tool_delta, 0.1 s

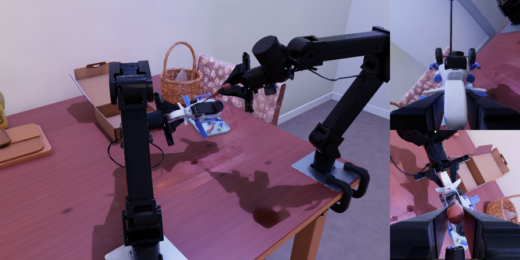R 81 380 888, -77 50 40, 1 -62 78, 17. L -31 497 966, 86 8 51, 30 73 -62, 24. Camera 633, 0 50 87, 100 0 0

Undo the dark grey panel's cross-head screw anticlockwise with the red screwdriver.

R498501503500500500483 L500500500500500500476
